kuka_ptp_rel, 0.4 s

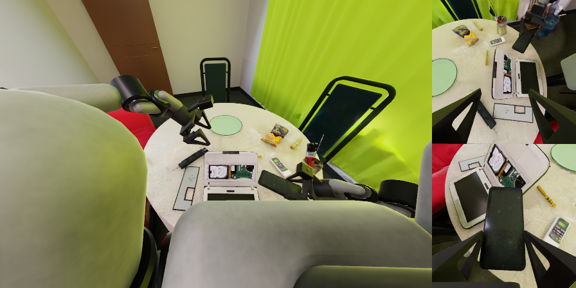R joints -50 104 -96 -127 28 -13 -19, 271 -217 139, 33 61 -72, 88 -47 1, 77. L joints -58 83 -54 -133 44 19 -54, 398 96 308, 0 -68 -73, -100 0 0, 89. Torso joints 600. Base. Camera 61 61 602, 70 1 -71, 0 -100 -1

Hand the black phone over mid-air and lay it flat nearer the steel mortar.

R: PTP_REL {A1 6.55, A2 -5.87, A3 0.53, A4 10.51, A5 1.29, A6 -6.09, A7 5.32}
R: GRIP(36.6)
L: GRIP(90.0)
